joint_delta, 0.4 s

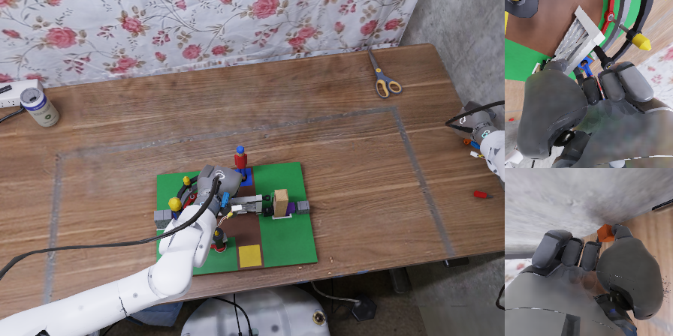R joints -4 -71 -79 -55 -74 7 -10, 605 -701 73, 20 -85 -49, -97 -23 0, 24, tips -67 -148 224, -64 -182 227, -24 -140 128, -9 -151 127, 10 -155 115. L joints 12 51 81 -131 44 47 -29, 488 16 118, 0 1 -100, 100 -7 0, 11, tips -62 162 205, -62 182 206, -31 151 116, -11 156 108, 6 158 101. Camera 112 38 1037, 45 -8 -89, -17 -98 0

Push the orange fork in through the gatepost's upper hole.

R524444510417511535536476 L500500500500500500500489t500500500i500500500r500500500l500500500
